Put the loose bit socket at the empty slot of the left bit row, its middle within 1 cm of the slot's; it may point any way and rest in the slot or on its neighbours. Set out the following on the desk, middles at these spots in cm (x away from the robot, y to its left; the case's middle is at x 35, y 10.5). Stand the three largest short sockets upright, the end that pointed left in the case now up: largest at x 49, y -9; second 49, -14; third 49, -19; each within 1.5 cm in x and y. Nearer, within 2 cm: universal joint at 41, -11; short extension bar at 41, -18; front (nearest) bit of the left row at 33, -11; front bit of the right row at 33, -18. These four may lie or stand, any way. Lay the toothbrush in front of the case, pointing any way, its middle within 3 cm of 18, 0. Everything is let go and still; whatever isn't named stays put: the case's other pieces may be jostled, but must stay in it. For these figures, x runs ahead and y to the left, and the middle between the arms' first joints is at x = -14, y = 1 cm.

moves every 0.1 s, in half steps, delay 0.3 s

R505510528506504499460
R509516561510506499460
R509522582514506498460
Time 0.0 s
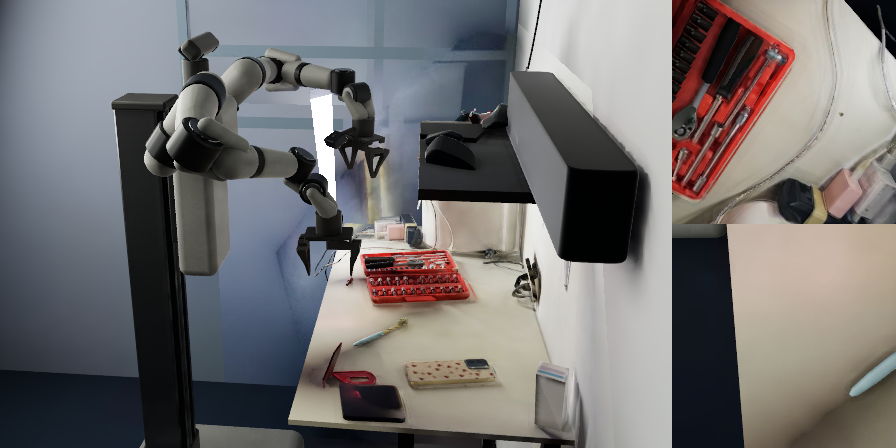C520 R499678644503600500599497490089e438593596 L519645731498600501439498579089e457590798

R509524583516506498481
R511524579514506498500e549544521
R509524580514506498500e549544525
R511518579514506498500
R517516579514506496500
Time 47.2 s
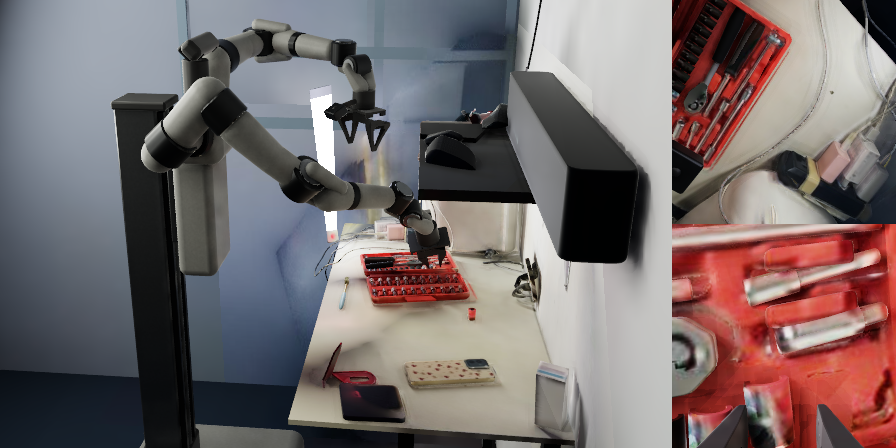C520 R567704718524590536597476496025e484626656 L519628731498600501438498579089e451569790

hold
hold
hold
R502502502
R502504502
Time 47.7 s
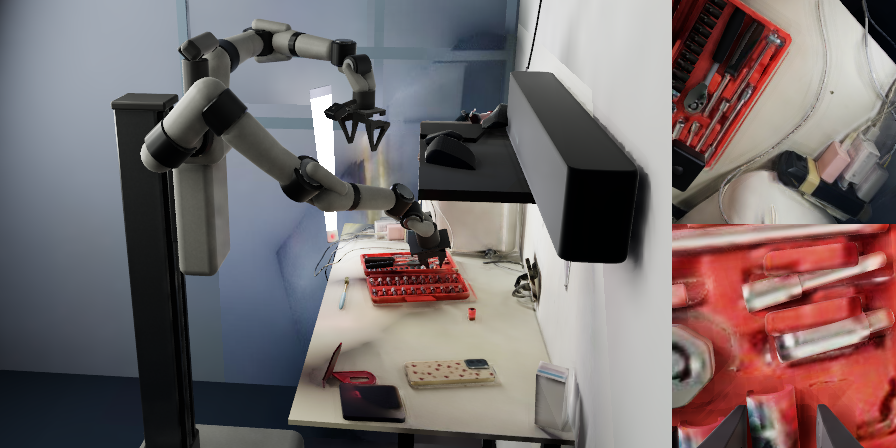C520 R567705718524590537597476496025e484627658 L519628731498600501438498579089e451569790

R502504502500500500474
R502502500500500500474
R502502498498500500488
R500504498498500500485
R500502498498500500485
R500502496500500500485
R502490496
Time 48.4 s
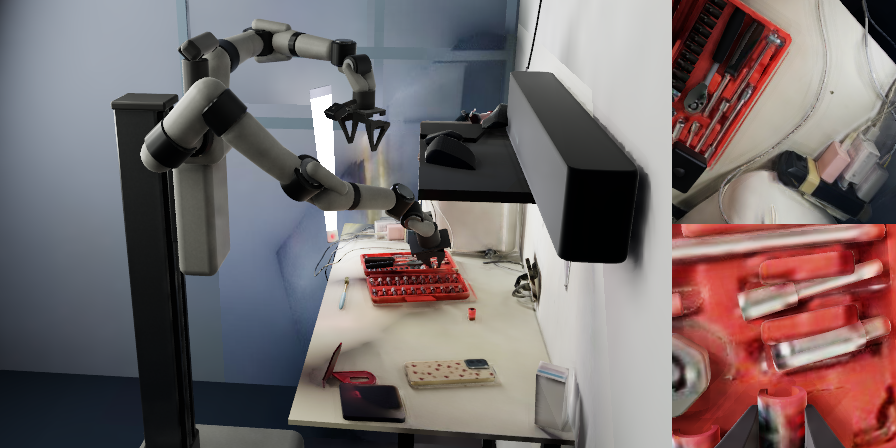C520 R567705719524590537597476496016e484626659 L519628731498600501438498579089e451569790

R504476496
R498448484
R497420470498502502490
R494444442498506504490
R489482419499508506490
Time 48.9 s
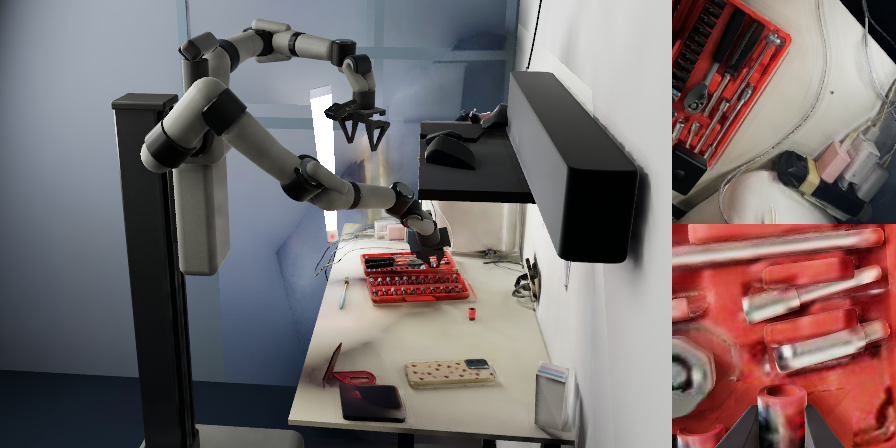C520 R567703719524590537597476496016e484626657 L519628731498600501438498579089e451569790

R482510405497510508490
R486512431497508506490
R489502441499506506490
R482498444503506508490
R480500426501508508490
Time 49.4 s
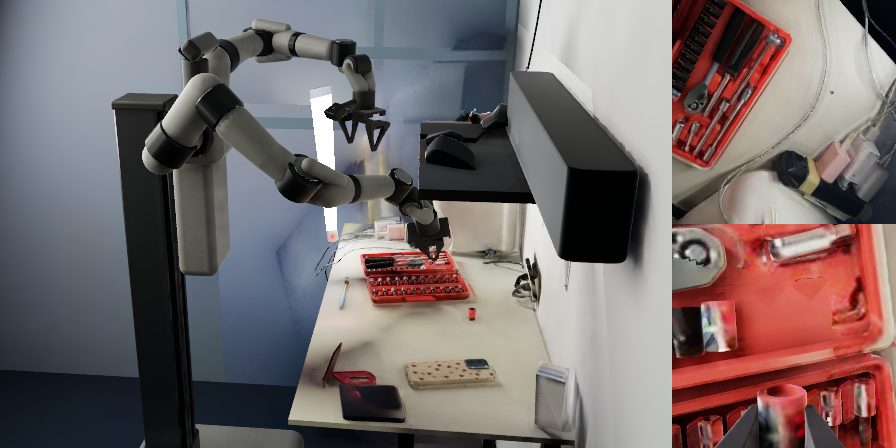C520 R564694705522591536597480491016e482622642 L519628731498600501438498579089e451569790

R488506431497508506490
R487504437499506506490
R482498442501506508490
R480500426501508508490
R487502437499506506490
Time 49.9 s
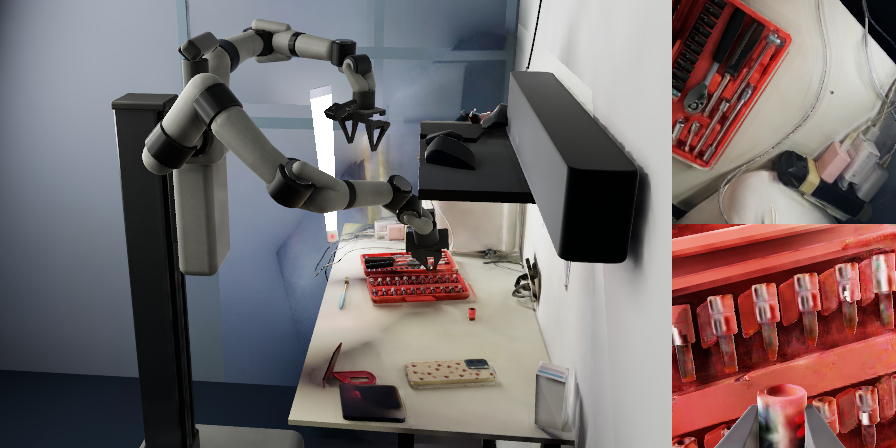C520 R561695691520591536598485485016e479621631 L519628731498600501438498579089e451569790

R485502439499506506490
R483498441501506508490
R480498428501508508490
R489498439500506504490e478498468
R488498443501506506490
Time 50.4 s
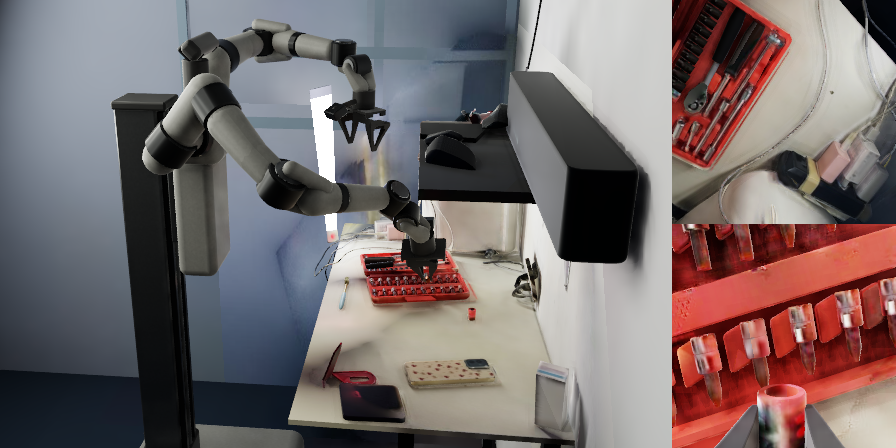C520 R556695678516592535598491480016e474619623 L519628731498600501438498579089e451569790

R482500442503506508490
R476506428503506510490
R483506441501506506490
R489522457
R491534471500502502490
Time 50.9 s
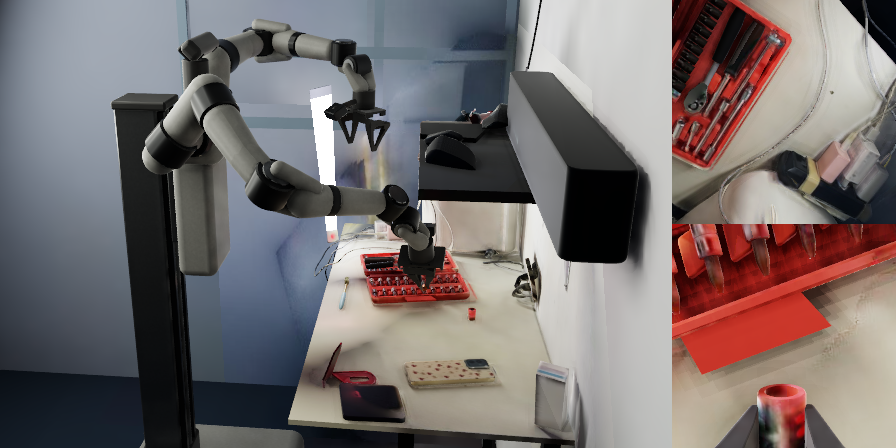C520 R553695663513593536597496475016e469617616 L519628731498600501438498579089e451569790

R491542469
R494538464498504504490
R497526474
R500512484
R499512492
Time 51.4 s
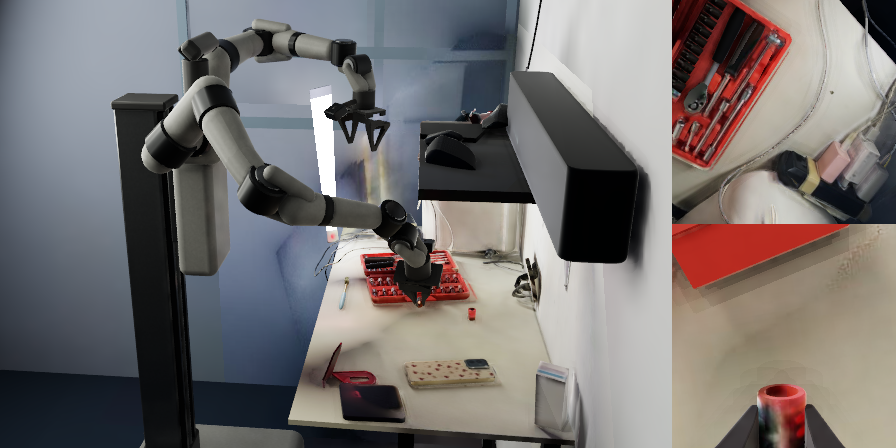C520 R550701654511593536596499473016e466618612 L519628731498600501438498579089e451569790

R499514494
R499518494
R500514498
R502510500
R504506498
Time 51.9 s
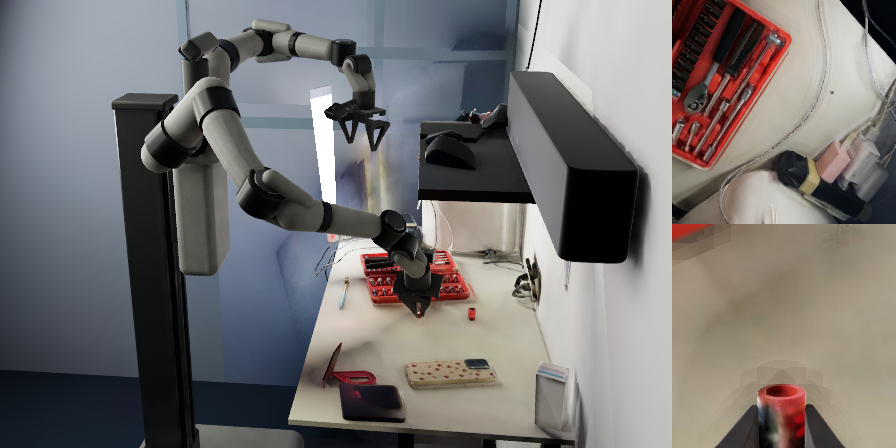C520 R549705651511593535596500472016e466620613 L519628731498600501438498579089e451569790

R504502500
hold
R502500500500500500518
R502500498500502500518
R502500498500502498515
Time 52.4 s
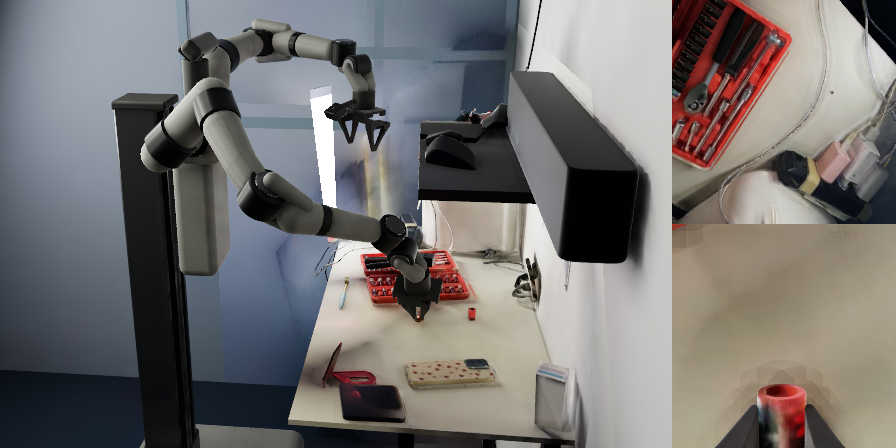C520 R549707651510593536596500472016e466621613 L519628731498600501438498579089e451569790

hold
hold
hold
hold
R500502496484500504500
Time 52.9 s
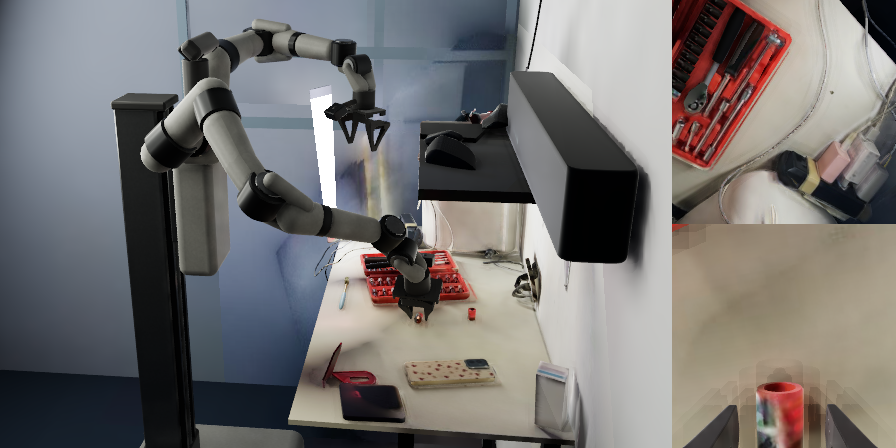C520 R549707651511593536596500472032e466622613 L519628731498600501438498579089e451569790

R500502496471500509500
R503496508465498510500
R506492513467496510500
R501496506465498512500
R500498502463500512500
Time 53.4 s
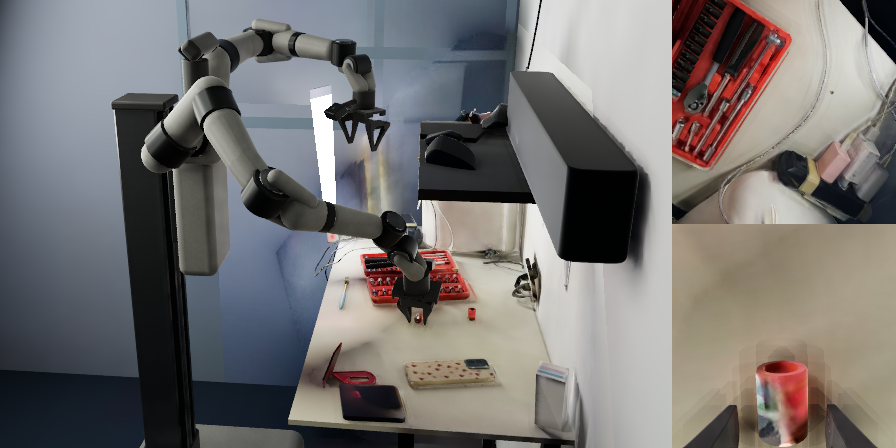C520 R549709649507597522595500470032e469620616 L519628731498600501438498579089e451569790

R503496508465498510500
R503494512467498510500
R503494508465498510500
R501496506465500510500
R501496508481500506500
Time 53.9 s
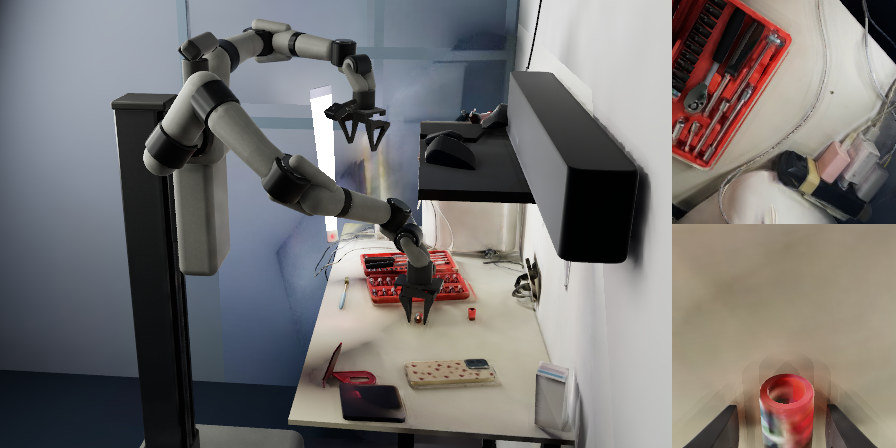C520 R548709649497600491596500471032e477617629 L519628731498600501438498579089e451569790

R501496510494500503500
hold
R499498494
hold
hold
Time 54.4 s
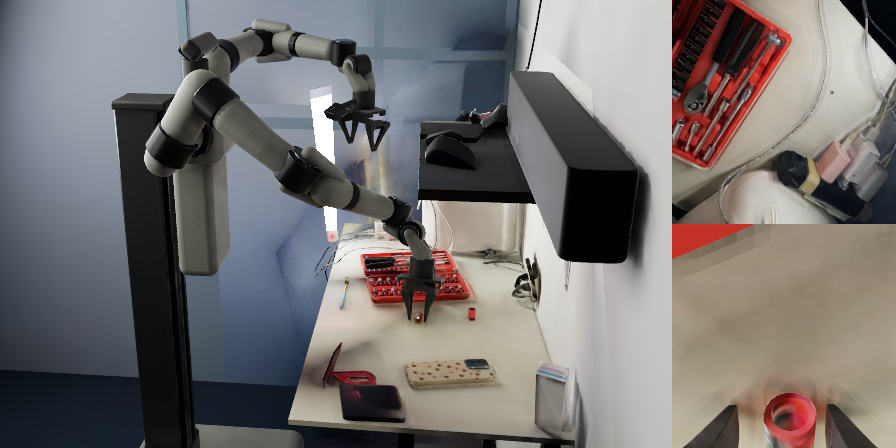C520 R548709650492596473596499472032e482617641 L519628731498600501438498579089e451569790

R498498498500500502468
R498498498500500502468
R498500498498500502482
R500500500498500500485
R500500500500500500485
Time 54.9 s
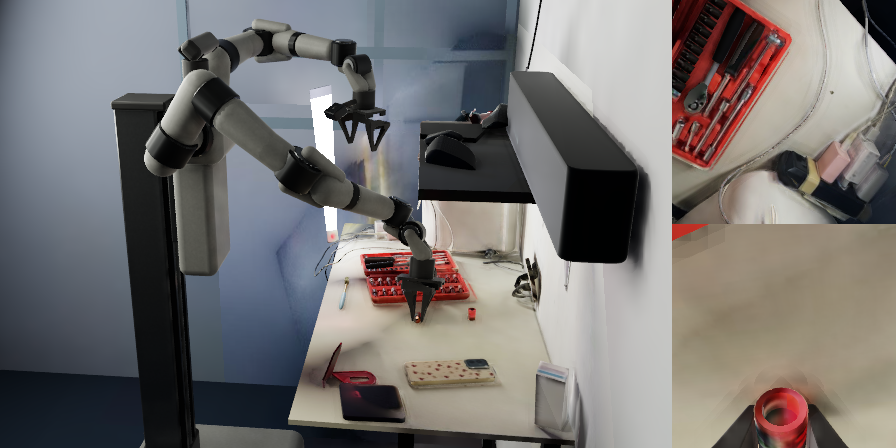C520 R548709650492596473596500471017e482617641 L519628731498600501438498579089e451569790

R498500502500500500485
R500482500
R500466500
R510458499511508491490
R521460492520514480490
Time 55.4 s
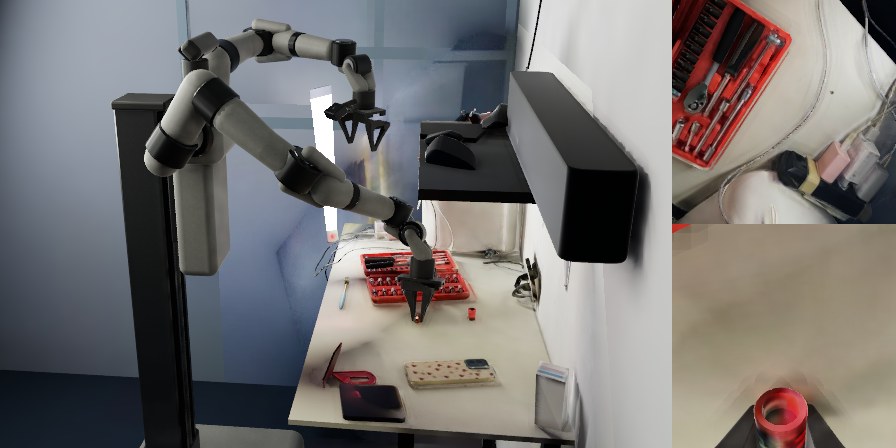C520 R548709650492596472596500471016e482616640 L519628731498600501438498579089e451569790

R526478479521520476490
R523494475521522476490
R517508486524520477490
R515510490526520477490
R519506488524520477490
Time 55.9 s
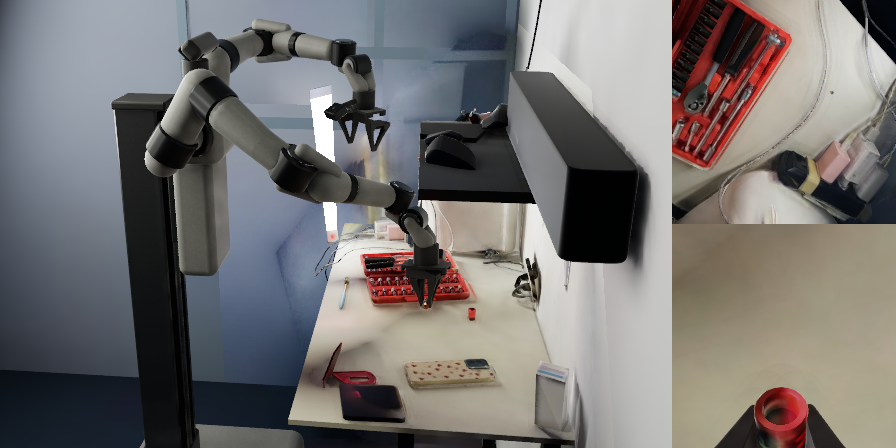C520 R554700650504599485592490462016e479614632 L519628731498600501438498579089e451569790

R516506484524520477490
R517506490524518477490
R519506490524518477490
R519506492526518477490
R519506494525518475490
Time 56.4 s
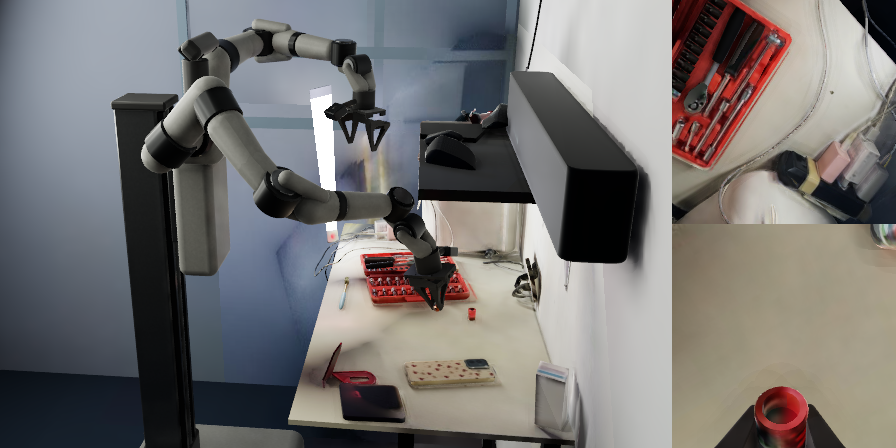C520 R560700648525597504580482443016e472624621 L519628731498600501438498579089e451569790

R517508492524520477490
R515508494526518477490
R520504496525518475490
R519504494523518475490
R520504496526518477490
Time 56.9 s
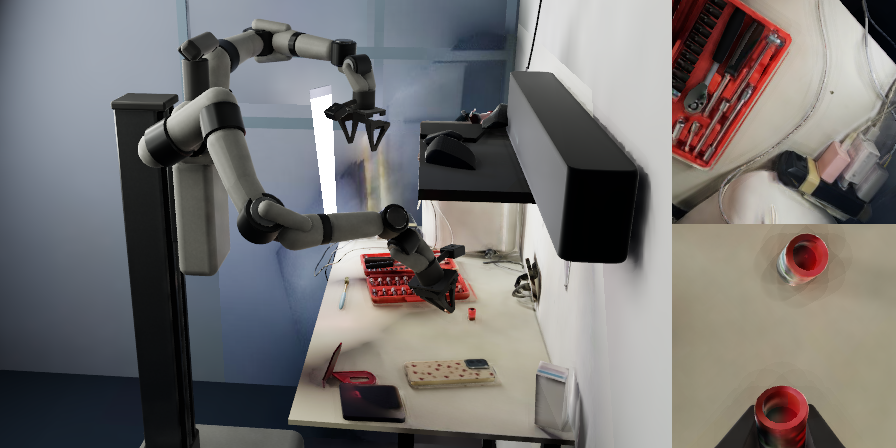C520 R567700646548586519564480426016e464636617 L519628731498600501438498579089e451569790

R520502500528518477490
R523498504527518475490
R523498508525518475490
R523500506525518475490
R524500501527520475490
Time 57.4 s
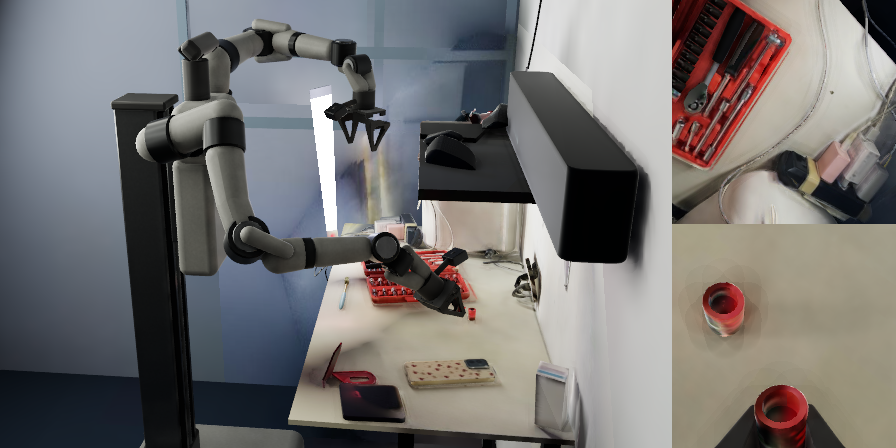C520 R573700642569568525547485413016e456648618 L519628731498600501438498579089e451569790

R520518496524518479490
R514528498520514484490
R512524503517512486490
R508510501509506493490
R504506502
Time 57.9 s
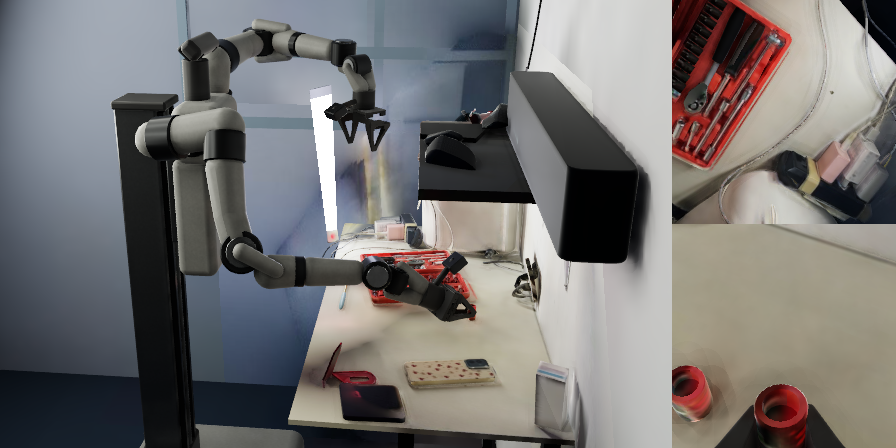C520 R579701642586545526531496405016e453657626 L519628731498600501438498579089e451569790

R504508500
R502510500
R502506504
R504504504
R504508502
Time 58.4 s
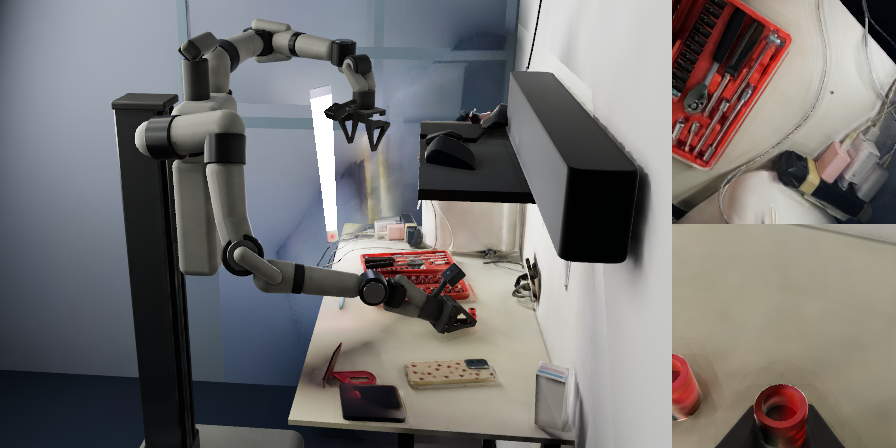C520 R579706642588540524526500404016e453659630 L519628731498600501438498579089e451569790

R504504502
R504496502
R504496502
R502496502
R502496502
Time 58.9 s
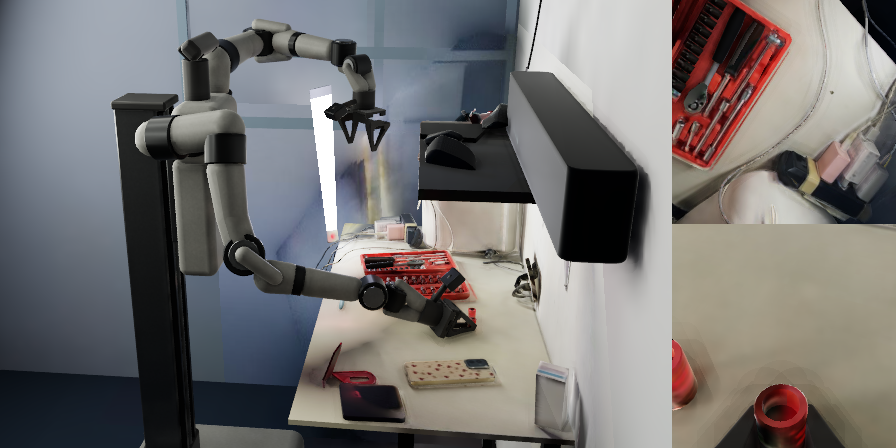C520 R579708642588540524526500404016e454660631 L519628731498600501438498579089e451569790

R502496502
R502496502
R502496502
R502496502
R502496500
R502496500
hold
R502496502
R502496502
hold
R502498502500500498531
R502498500500500498531
R500502500500502500525
R498504498500502502505
R498504498
R498504498
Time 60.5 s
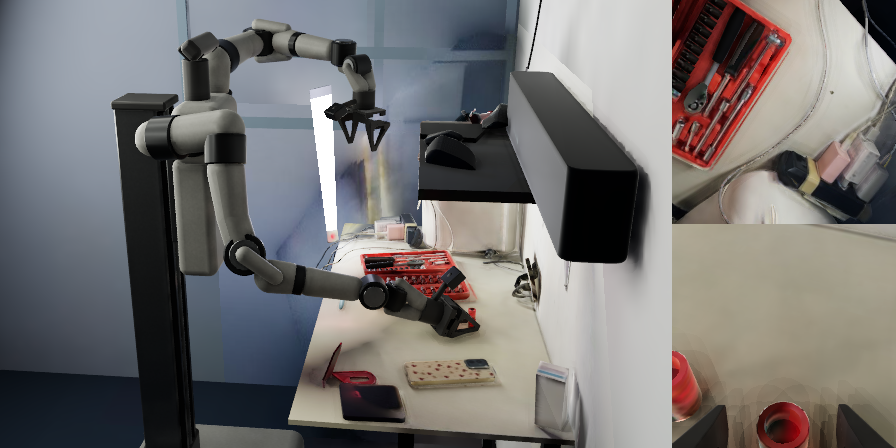C520 R580707643589539525527500404043e454660631 L519628731498600501438498579089e451569790

R498506496
R487494495
R479480492
R472462487
R466462484
R462456502492494505479
R462450518487486506479
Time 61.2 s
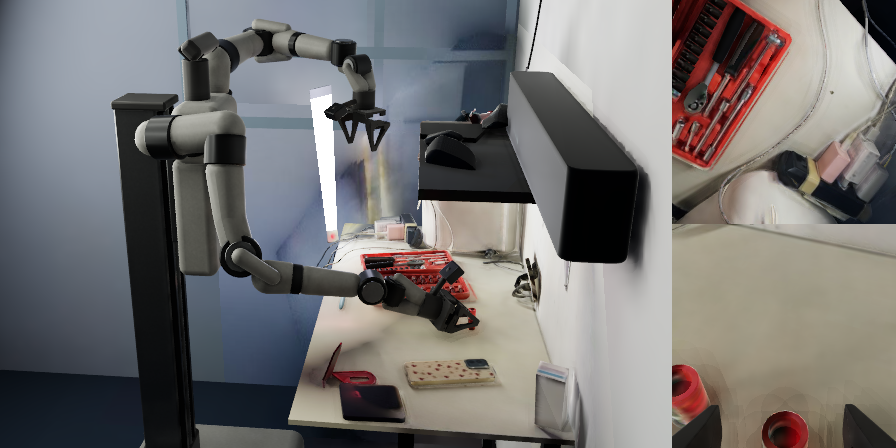C520 R579702642589538525526501404045e451660629 L519628731498600501438498579089e451569790

R471470545481478508491
R478496559479474508500
R483506566477470511500
R485502562475470511500
R489490564475470507500
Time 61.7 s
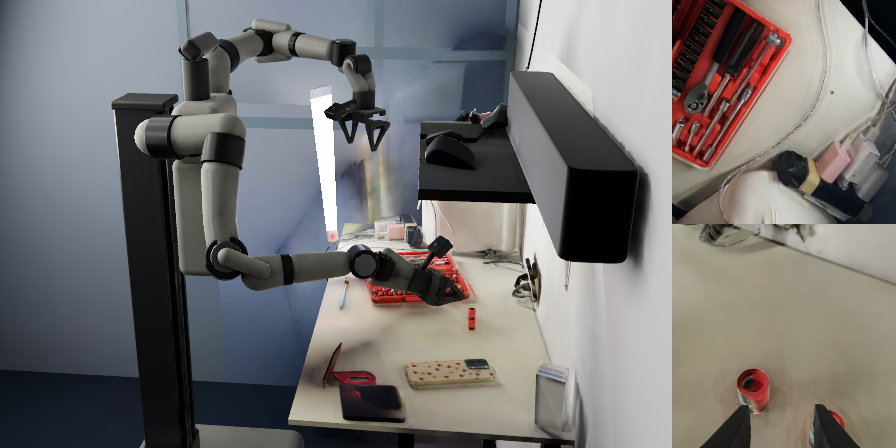C520 R571692649584544531537493408024e446657620 L519628731498600501438498579089e451569790

R487490568477470507500
R485498566477470509500
R487498564477470509500
R489494566477472509500
R489498566479472508500
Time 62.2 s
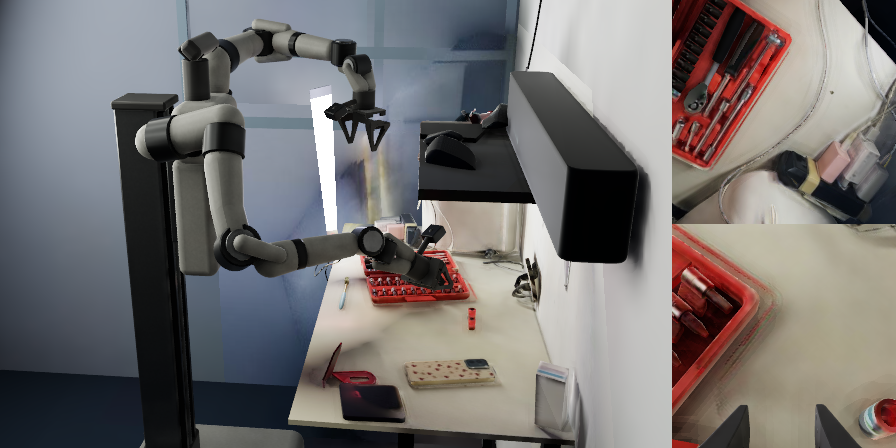C520 R567693667570559541562480424024e453650618 L519628731498600501438498579089e451569790

R490496570479470508500
R489498566477472511500
R489496568477472509500
R492494569479470508500
R490496570479470508500
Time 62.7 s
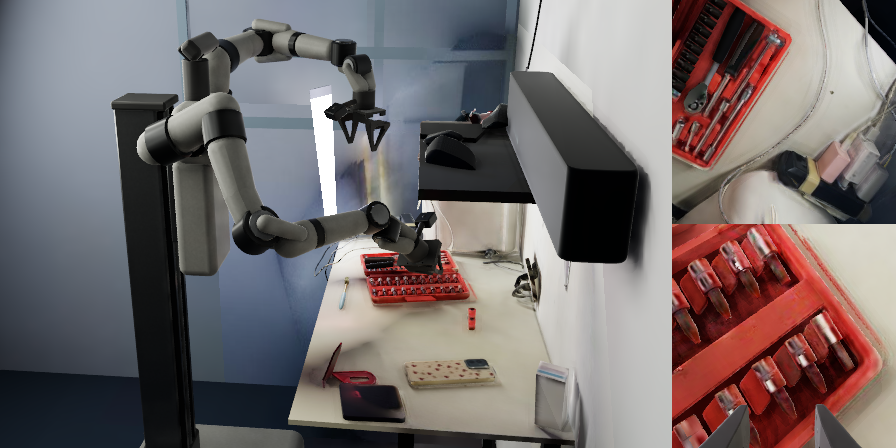C520 R563693685552572545581473448024e463642622 L519628731498600501438498579089e451569790

R489496568477472509500
R495496543487484506500
R496496537490486503500
R493506531487484506500
R492506537485482506500
